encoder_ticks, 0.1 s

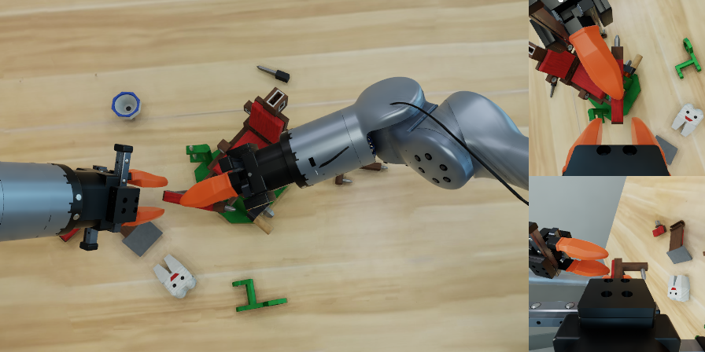R joints 39 116 -77 -1 56 43, 282 75 228, -17 92 -35, 28 -29 -91, 14. L joints -35 94 -84 50 -18 69, 284 114 241, 20 -53 -83, -90 23 -37, 26. Camera 138 1 756, 30 -2 -95, -8 -100 0
2488,3373,1177,2036,2680,2539,14,1649,3119,1089,2618,1847,2838,26

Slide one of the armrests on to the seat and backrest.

2488,3373,1177,2036,2680,2539,0,1646,3122,1094,2610,1849,2835,26
